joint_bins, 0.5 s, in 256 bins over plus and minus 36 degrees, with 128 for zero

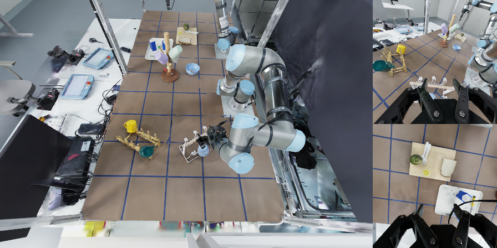R joints 60 -68 66 -88 -90 140, 633 -583 305, -1 1 -100, -17 99 1, 83. L joints -12 -115 -64 -135 65 141, 338 787 325, 29 -70 -65, -81 -54 22, 72. Camera 447 1137 1015, -2 -49 -87, -100 -1 3

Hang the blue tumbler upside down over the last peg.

128 128 128 128 128 128 244 147 99 106 146 112 156 210
